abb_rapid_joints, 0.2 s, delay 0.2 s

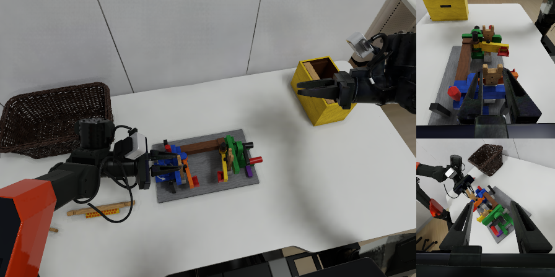R joints -9 100 -76 21 71 -7, 348 -227 270, 40 89 -22, 72 -46 -52, 49. L joints -18 115 -59 -7 -68 42, 309 63 129, -3 -96 -28, -100 3 1, 25. Camera 43 44 671, 49 -11 -86, -22 -98 0
T_ROB_R: MoveAbsJ [-8.9,99.9,-76.2,20.8,70.6,-7.2], vmax, fine, tool0;
T_ROB_R: g_MoveTo 49.4;
T_ROB_L: MoveAbsJ [-17.6,114.6,-59.1,-6.9,-67.7,42.5], vmax, fine, tool0;
T_ROB_L: g_MoveTo 25.3;

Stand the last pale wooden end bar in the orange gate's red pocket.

T_ROB_R: g_MoveTo 50.1;
T_ROB_L: MoveAbsJ [-17.4,115.9,-57.1,-10.1,-67.9,42.9], vmax, fine, tool0;
T_ROB_L: g_MoveTo 14.2;
